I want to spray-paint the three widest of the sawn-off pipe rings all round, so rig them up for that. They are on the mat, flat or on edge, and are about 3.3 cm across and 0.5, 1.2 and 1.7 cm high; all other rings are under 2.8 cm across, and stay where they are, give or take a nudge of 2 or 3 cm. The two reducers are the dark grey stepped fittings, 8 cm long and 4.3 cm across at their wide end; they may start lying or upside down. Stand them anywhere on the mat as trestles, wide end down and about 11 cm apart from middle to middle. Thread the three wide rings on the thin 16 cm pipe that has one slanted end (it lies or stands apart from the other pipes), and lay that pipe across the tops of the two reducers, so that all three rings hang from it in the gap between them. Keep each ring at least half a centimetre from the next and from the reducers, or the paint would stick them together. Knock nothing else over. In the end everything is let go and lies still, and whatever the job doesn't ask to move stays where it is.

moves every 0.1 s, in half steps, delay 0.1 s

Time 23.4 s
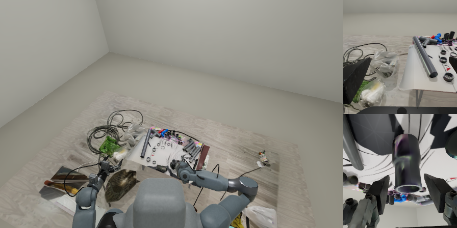C547 R512791391479577561406502466050e614728318 L410749381525526593597500474102e400760226

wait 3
R501496494 L508506501498506502488
R503490492 L516510500499510506488
R508476481500502502500 L542528502497526514479e428450505
R511464473500504504500 L567544504494542521485e397430520
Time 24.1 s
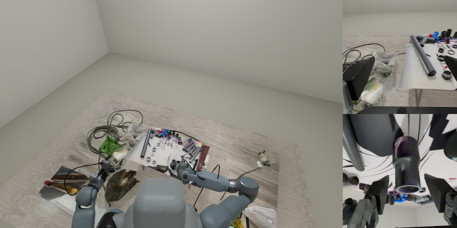C547 R513790389479577560406501466051e615727317 L413750381530527591594503467089e396757227

R511468473498516516500 L585564502489554529479
R512476475495526527500 L595570503489562533485
R518494476490536539493 L601570504489564533479
R518502480489544547493 L597570507489564533485
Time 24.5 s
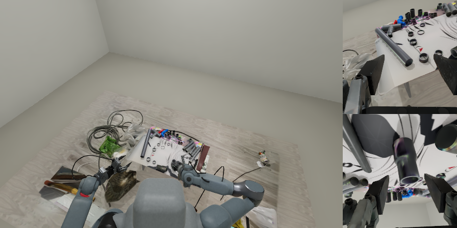C547 R515785384476575561403485480050e619725311 L432762382557542571571518432065e373742240

R522510480487548552489 L599570506489566533491
R520510478485548554493 L585560506491554529500
R515508487491528529495 L553544503492536523500
R513506489493528529493 L561544504494542523500
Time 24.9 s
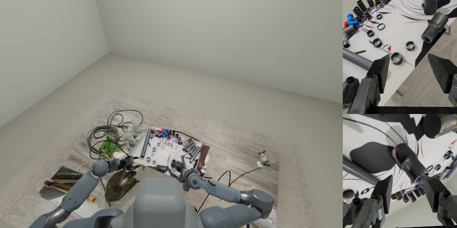C547 R519786380471572563413452514040e625724298 L451774382569560540532524409053e358727271

R507502493494522523494 L547526509497530514500
R517510486491528527500 L566528514496536517500
R515504487488542545495 L569544507494548525500
R522512480487550552500 L586538512494550521500
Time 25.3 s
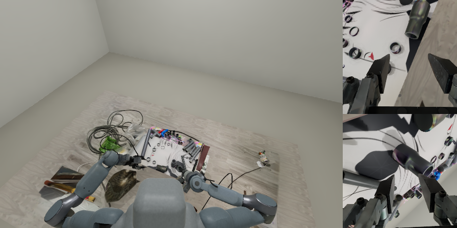C547 R521787378468568566432435534034e627723292 L462784382567572518501523403053e365737290

R524512480487550552500e510502441 L558530514496536518500
R522514478485548552500e506504441 L547524509495528515500
R524512480485550552500 L525516506497516510500e515476555
R524512480487550552500 L515508505498508504500e497464534
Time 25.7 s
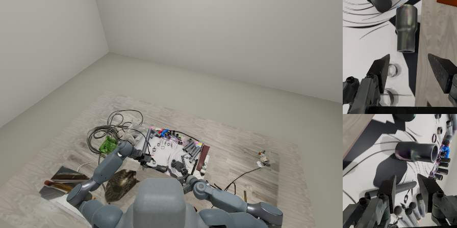C547 R526788375468562571480422559031e629723281 L475790383560580498474518405053e376744311

R522512480487550552500 L498506504
R524514478485550552500
R522512480485550552500
R520510480485550552500e486528443 Le486474505
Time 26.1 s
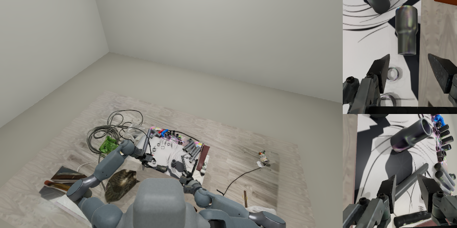C547 R530791371471557577533431564031e629725271 L475790383559581496471517406053e376739315

R522510480487550552500e484532441 Le485468508
R522510480487550552500 L494502501
R522512480485548552500
R520508482487548552500
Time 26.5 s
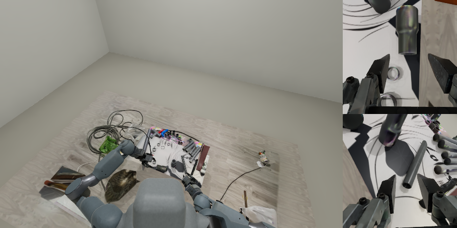C547 R535793367478556580577459549031e626731260 L475790383559581497471517406053e374736316

R521508484488544545500 Le488474505
R517508484490538539500 Le489470507
R515504490493530529500 L496502502
R511502493494522523500
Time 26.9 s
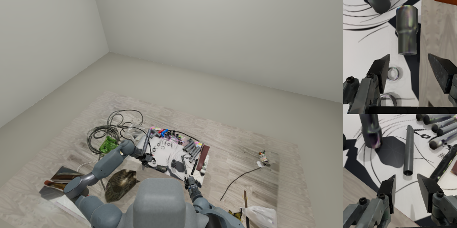C547 R538795364485557581596491525031e621736250 L475790383559581497471517406053e373734317

R506500497497514514500e495502490
R504500498499508506500
Le492482503
Le492482503
